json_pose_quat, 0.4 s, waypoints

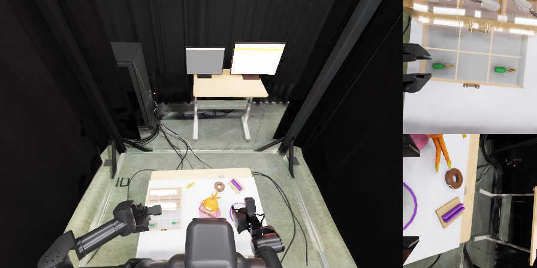R 364 -237 151, 82 8 -57, 12 -99 3, 105. L 293 325 76, 2 -17 -99, -100 -10 0, 22. Camera -42 38 1211, 68 -4 -73, -3 -100 2
{"right": {"position": [0.364, -0.237, 0.151], "rotation": [0.016, -0.884, -0.057, -0.464], "gripper": 0.105}, "left": {"position": [0.293, 0.325, 0.076], "rotation": [0.058, 0.737, -0.670, 0.063], "gripper": 0.022}}

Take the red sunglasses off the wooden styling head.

{"left": {"position": [0.294, 0.321, 0.072], "rotation": [0.040, 0.727, -0.681, 0.077]}}
